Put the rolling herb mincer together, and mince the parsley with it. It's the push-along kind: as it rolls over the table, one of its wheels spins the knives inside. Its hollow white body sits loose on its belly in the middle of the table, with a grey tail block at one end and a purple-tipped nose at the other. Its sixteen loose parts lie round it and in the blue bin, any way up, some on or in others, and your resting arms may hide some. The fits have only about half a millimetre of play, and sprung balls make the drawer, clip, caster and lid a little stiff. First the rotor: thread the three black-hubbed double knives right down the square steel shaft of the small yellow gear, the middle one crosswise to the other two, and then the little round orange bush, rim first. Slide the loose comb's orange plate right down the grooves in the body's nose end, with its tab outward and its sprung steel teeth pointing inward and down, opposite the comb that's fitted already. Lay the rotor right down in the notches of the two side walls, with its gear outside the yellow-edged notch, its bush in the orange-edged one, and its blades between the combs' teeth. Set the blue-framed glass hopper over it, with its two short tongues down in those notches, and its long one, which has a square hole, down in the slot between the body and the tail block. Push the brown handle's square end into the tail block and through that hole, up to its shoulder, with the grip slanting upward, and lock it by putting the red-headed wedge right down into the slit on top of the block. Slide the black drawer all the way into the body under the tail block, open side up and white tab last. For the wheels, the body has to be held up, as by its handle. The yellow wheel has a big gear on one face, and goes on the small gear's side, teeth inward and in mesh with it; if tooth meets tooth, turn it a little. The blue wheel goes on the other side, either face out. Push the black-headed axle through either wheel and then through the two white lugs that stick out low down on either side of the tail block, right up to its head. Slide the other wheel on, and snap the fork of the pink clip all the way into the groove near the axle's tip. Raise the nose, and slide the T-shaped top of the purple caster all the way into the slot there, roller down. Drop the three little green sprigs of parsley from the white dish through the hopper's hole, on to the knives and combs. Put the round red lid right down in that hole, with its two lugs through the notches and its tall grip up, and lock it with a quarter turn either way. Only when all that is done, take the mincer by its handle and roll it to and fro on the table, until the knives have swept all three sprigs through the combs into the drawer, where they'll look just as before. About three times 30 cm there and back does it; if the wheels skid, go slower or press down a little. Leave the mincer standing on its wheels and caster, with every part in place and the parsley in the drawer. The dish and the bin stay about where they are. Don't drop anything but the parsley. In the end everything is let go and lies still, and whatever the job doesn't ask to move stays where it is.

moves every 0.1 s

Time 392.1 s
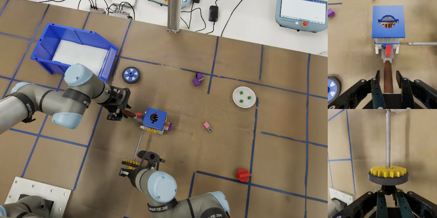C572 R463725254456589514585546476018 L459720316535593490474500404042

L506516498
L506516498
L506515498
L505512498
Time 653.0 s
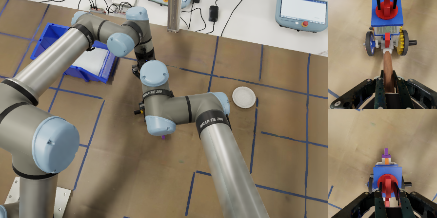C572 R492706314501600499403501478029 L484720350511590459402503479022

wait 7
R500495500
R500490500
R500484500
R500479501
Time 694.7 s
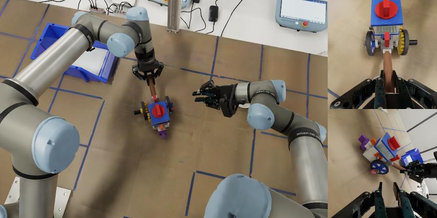C572 R530708330419557516459427555029 L484720350511590459402503479031

L500499500500500500514
hold
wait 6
L500497502
L499493503
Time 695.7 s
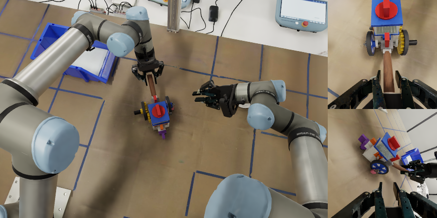C572 R530708330419557516459427555029 L484720351511590459402503479038

L498488505
L497485507
L497482509
L497482509
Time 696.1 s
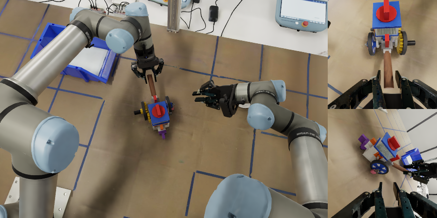C572 R530708330419557516459427555029 L484716352512590459402503479038

L497481510
L496482510
L496481510
L496481510
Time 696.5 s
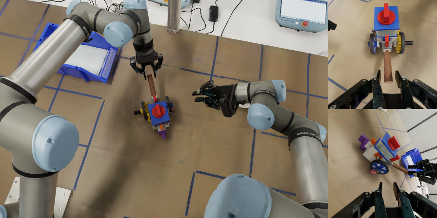C572 R530708330419557516459427555029 L483711354512591459402503479038

L496481510
L496480510
L496480511
L496480511
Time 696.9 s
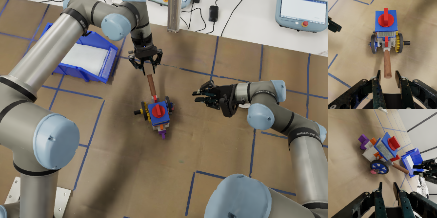C572 R530708330419557516459427555029 L483705357512591459402503479038

L496480511
L496480511
L497486508
L497491506
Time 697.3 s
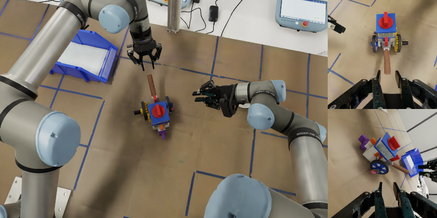C572 R530708330419557516459427555029 L482700359512591459402503479038

L498497503
L498500502
L499502501
L499502501
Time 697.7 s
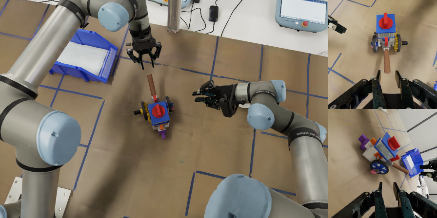C572 R530708330419557516459427555029 L482699360511590459402503479038

L499502500
L499502500
hold
hold
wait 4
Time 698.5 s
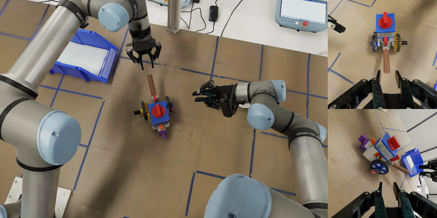C572 R530708330419557516459427555029 L482700360511590459402502479038

hold
hold
hold
hold
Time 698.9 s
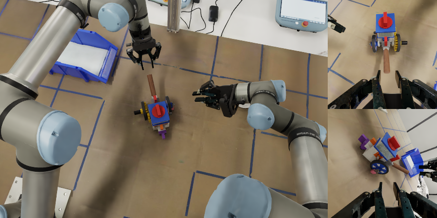C572 R530708330419557516459427555029 L482700360511590459402502479038

hold
hold
hold
hold
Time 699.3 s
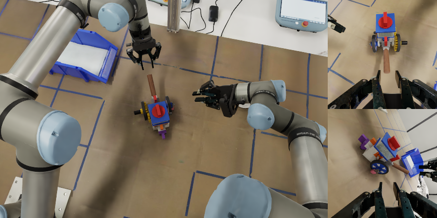C572 R530708330419557516459427555029 L482700360511590459402502479038

hold
hold
hold
